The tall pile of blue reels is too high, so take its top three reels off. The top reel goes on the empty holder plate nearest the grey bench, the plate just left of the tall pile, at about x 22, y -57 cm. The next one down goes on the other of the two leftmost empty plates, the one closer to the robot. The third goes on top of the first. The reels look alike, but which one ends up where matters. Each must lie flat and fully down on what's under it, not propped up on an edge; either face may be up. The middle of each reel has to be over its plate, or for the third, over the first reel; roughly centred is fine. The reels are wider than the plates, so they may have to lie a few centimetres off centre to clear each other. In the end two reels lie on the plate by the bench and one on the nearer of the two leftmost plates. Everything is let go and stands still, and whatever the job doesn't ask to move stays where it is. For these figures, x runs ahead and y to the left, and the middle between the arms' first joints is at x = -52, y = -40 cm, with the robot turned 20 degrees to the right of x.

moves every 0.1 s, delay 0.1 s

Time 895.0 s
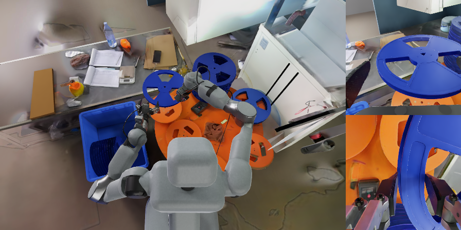C562 R505813444478595520430470565036e589731370 L463770425518528594598495482100e402785284

R495573497499494499490
R496573497499496499490
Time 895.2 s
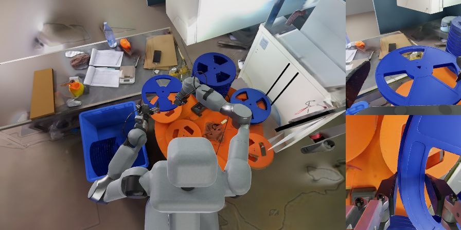C562 R504827444477595519427470562036e586737370 L463770425518528594598495482100e402785284

R497570497499497499490
R499567497
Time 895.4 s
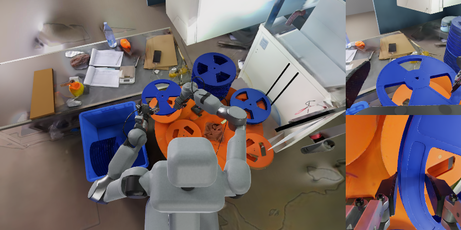C562 R503840444477595519426470560036e582743370 L463770425518528594598495482100e402785284

R502554498
R502542497
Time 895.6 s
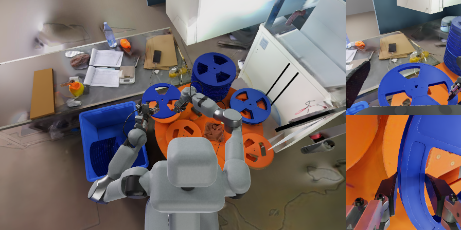C562 R503851444477596518426471560036e578748369 L463770425518528594598495482100e402785284

R502528499e489518495
R501521498e491515495
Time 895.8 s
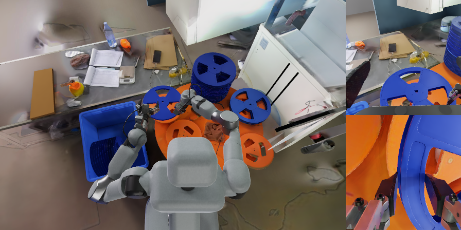C562 R504857444478596518425471560036e576751368 L463770425518528594598495482100e402785284

R498514497
R497510498
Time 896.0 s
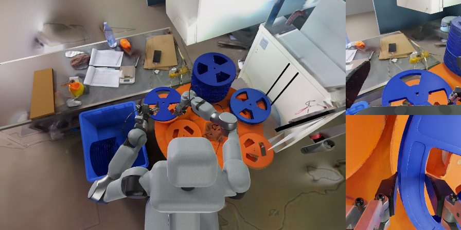C562 R504859444478596518426471561036e575753368 L463770425518528594598495482100e402785284

R498505498
R499503498
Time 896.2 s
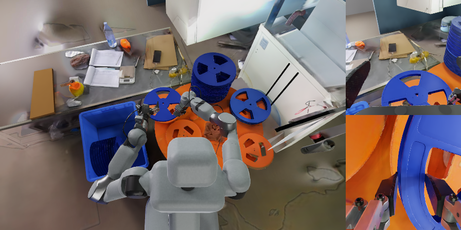C562 R504860444477596518426471561036e574754368 L463770425518528594598495482100e402785284

R499502498
R499502498
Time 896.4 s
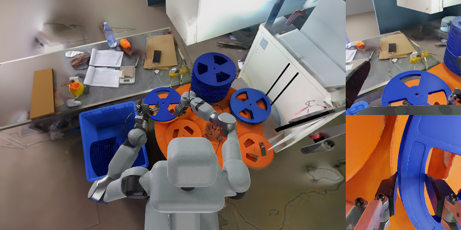C562 R503861443477596518426471560036e574754368 L463770425518528594598495482100e402785284

R499502498
R499502498
R499501498
R499501498
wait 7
R500500500500499500514
R500500500500499500511
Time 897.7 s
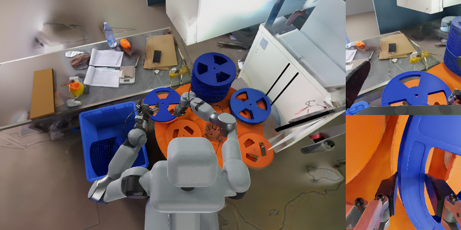C562 R503861443477596518425471560036e574754367 L463770425518528594598495482100e402785284

R500500501500500500510
hold
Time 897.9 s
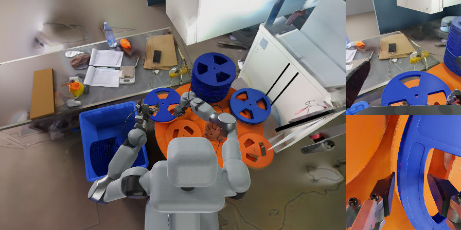C562 R503861443477596518425471560045e574754368 L463770425518528594598495482100e402785284

hold
hold
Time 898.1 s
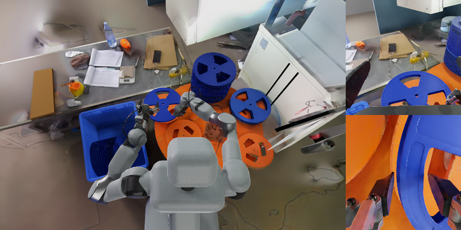C562 R503861443477596518425471560045e574754368 L463770425518528594598495482100e402785284

hold
R501490499500500500506
R502479498500500500506
R509460500500501500514
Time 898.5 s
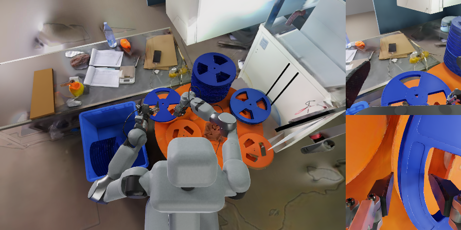C562 R504858443478596517425472560050e577752368 L463770425518528594598495482100e402785284

R514446501500502500511
R527443506501505501509
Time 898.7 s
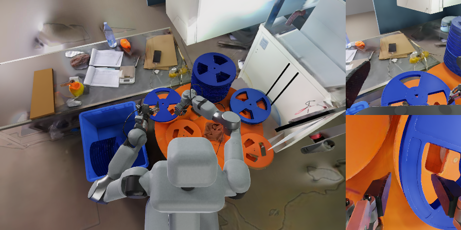C562 R508848443479596517426473562058e583748368 L463770425518528594598495482100e402785284

R536447507501507501500
R545453508500509500500
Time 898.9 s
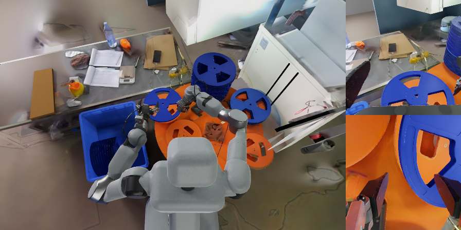C562 R515838444480596519430472566061e590743368 L463770425518528594598495482100e402785284

R544453509501509501500
R545453509501509501500e536485489
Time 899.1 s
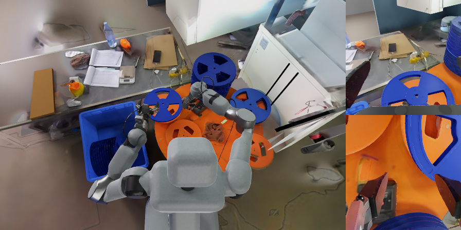C562 R524829446481596520434472570061e598739366 L463770425518528594598495482100e402785284

R547454509501509501500e533484488
R545453509501509501500
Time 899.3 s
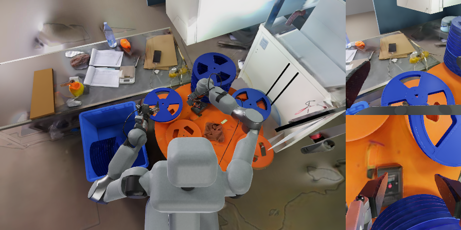C562 R534820447482596522439472574061e605736363 L463770425518528594598495482100e402785284

R546453509500509500500
R548454512501509500500
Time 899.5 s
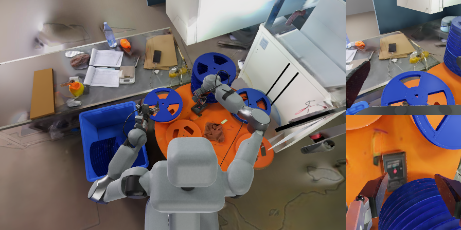C562 R543811448484596522444472578061e610732361 L463770425518528594598495482100e402785284

R549456514501510501500
R553462518501511501500
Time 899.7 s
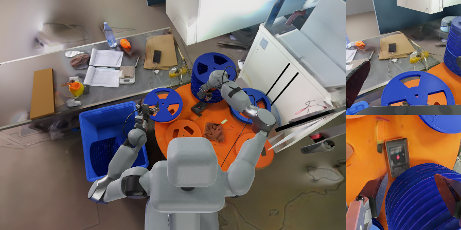C562 R553803451485596524449472581061e614728359 L463770425518528594598495482100e402785284

R554467522501511500500
R557476527500511500500e502481500
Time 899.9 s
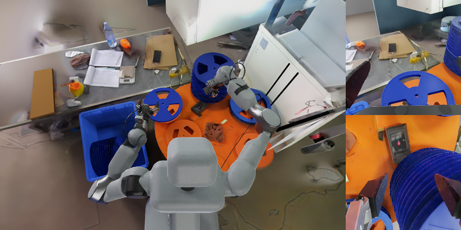C562 R564796455487596525455472585061e616725358 L463770425518528594598495482100e402785284

R557481532500511500500e495482504
R555490533500511499500
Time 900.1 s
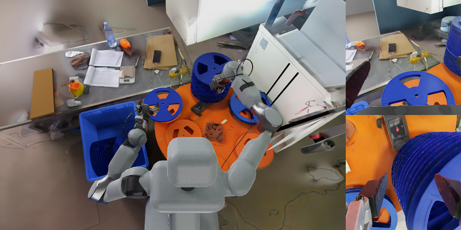C562 R575792461489596526461471588061e615722358 L463770425518528594598495482100e402785284

R545496530500509500500
R532501522500506500500
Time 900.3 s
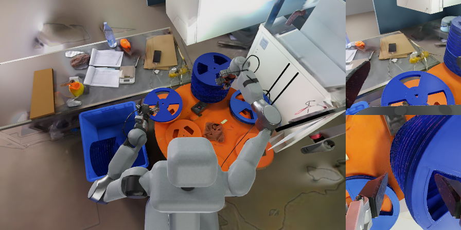C562 R583791467490596527466472590061e613721360 L463770425518528594598495482100e402785284

R523501515500505500500
R511501508
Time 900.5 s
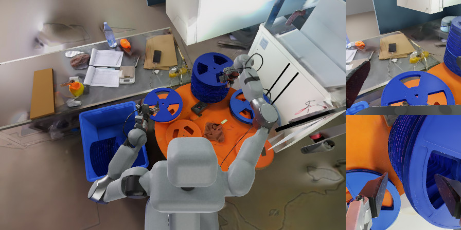C562 R588792470491596527469472591061e610721362 L463770425518528594598495482100e402785284

R505500503
hold
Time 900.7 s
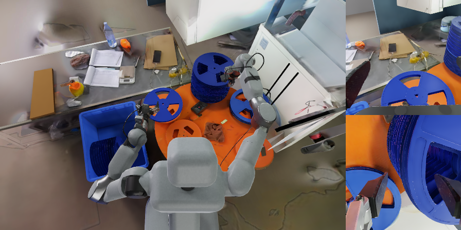C562 R589792470491596527470472591061e609721363 L463770425518528594598495482100e402785284

hold
hold
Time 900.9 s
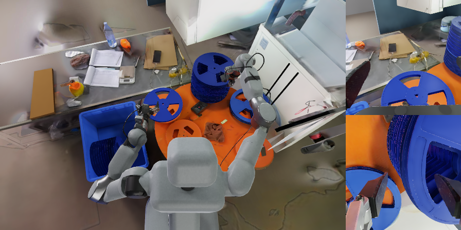C562 R589792470491596527470472591061e609721363 L463770425518528594598495482100e402785284

R499510504
R498520507
R498518504
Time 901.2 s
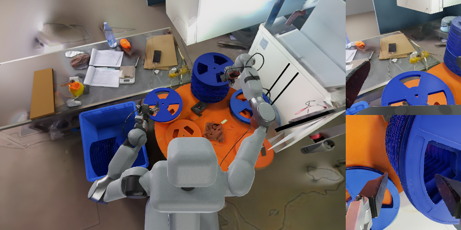C562 R588795472491596528470471591061e607722364 L463770425518528594598495482100e402785284

R500516503
R500515505
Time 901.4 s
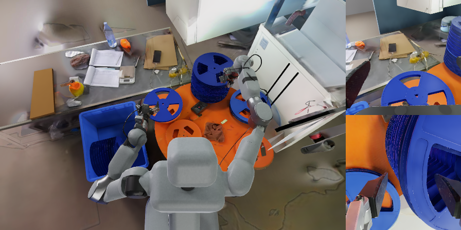C562 R589797473491596528470471591061e605723365 L463770425518528594598495482100e402785284

R498518504
R500511501499500500460
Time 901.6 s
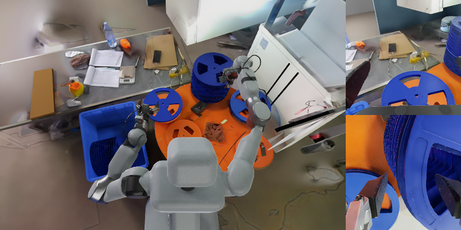C562 R588801474491596527470471591061e604724365 L463770425518528594598495482100e402785284

R501504500500500500460
R501501500500500500460
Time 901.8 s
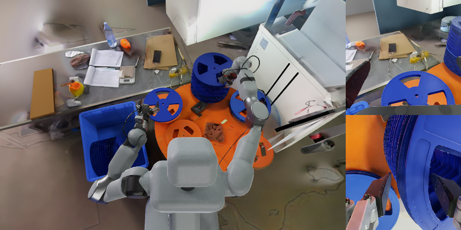C562 R588801474491596528470471591035e603724366 L463770425518528594598495482100e402785284

R501501499499500500466
R501501499499500500466
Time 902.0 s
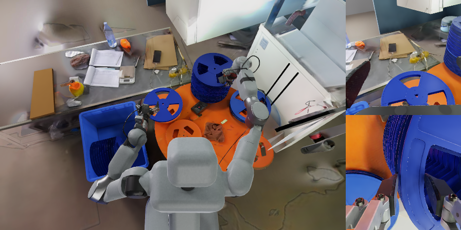C562 R588801474491596527470471591035e603724366 L463770425518528594598495482100e402785284

R501501499500501500466
R501498499
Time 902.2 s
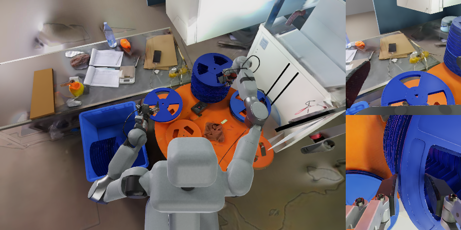C562 R588801474491596527470471591035e603724366 L463770425518528594598495482100e402785284

R501494499
R501487500
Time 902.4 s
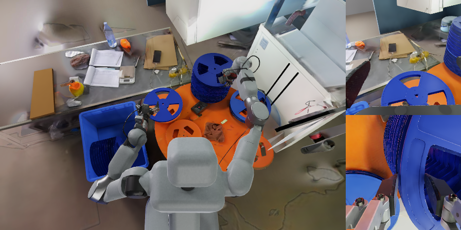C562 R588801474491596527470472591035e603724366 L463770425518528594598495482100e402785284

R500481501
R499484503e499488501
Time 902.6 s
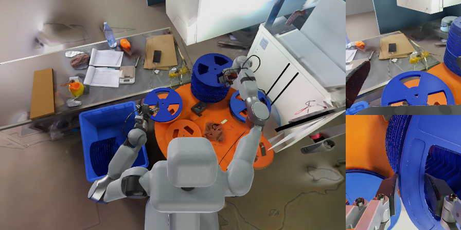C562 R589799473492596526470473591035e603723366 L463770425518528594598495482100e402785284

R498490503e499491501
R501496502
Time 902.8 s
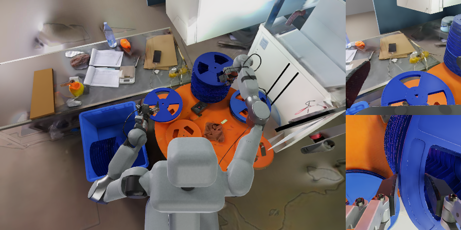C562 R588797473491596527470472591035e603722366 L463770425518528594598495482100e402785284

R500496502
R499496502
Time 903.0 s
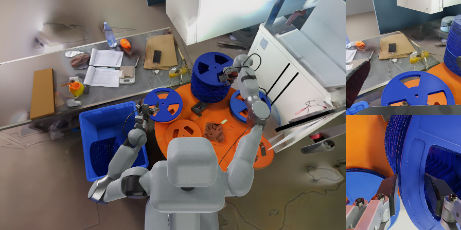C562 R588797473491596527470472591035e604721366 L463770425518528594598495482100e402785284

R499496502
R500497502
R500498502
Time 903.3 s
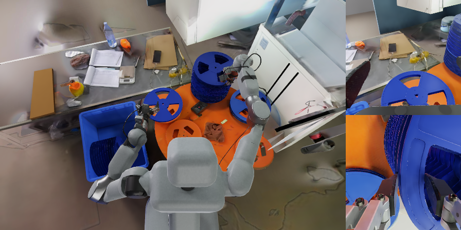C562 R588797474491596527470472591035e604721366 L463770425518528594598495482100e402785284

hold
R498499501
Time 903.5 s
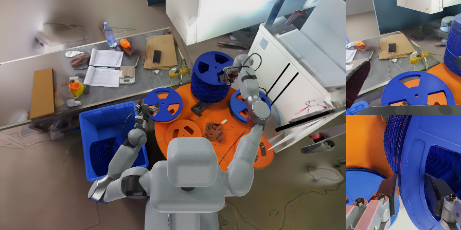C562 R589796474492596527471472591035e604721366 L463770425518528594598495482100e402785284

R497499500
hold
